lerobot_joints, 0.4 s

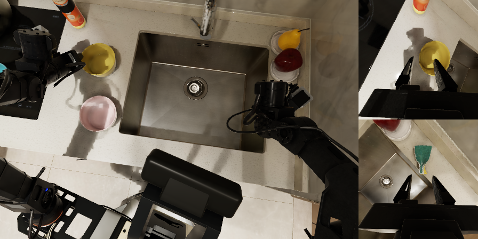R joints 32 111 -99 28 -43 48, 475 -185 79, 51 -28 -81, -51 -86 -2, 47. L joints 20 83 -46 -16 -4 -30, 393 449 94, 61 24 -75, 59 -77 23, 45. Camera 231 21 677, 19 8 -98, 39 -92 0
{"right_j1.pos": 32.4, "right_j2.pos": 110.5, "right_j3.pos": -98.9, "right_j4.pos": 27.8, "right_j5.pos": -43.4, "right_j6.pos": 47.8, "right_grip.pos": 49, "left_j1.pos": 19.7, "left_j2.pos": 82.6, "left_j3.pos": -45.7, "left_j4.pos": -16.4, "left_j5.pos": -4.0, "left_j6.pos": -29.7, "left_grip.pos": 47}

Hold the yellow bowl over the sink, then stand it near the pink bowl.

{"right_j1.pos": 31.3, "right_j2.pos": 113.6, "right_j3.pos": -102.4, "right_j4.pos": 28.2, "right_j5.pos": -44.7, "right_j6.pos": 49.0, "right_grip.pos": 49, "left_j1.pos": 20.4, "left_j2.pos": 85.1, "left_j3.pos": -47.1, "left_j4.pos": -16.6, "left_j5.pos": -4.5, "left_j6.pos": -30.2, "left_grip.pos": 46}
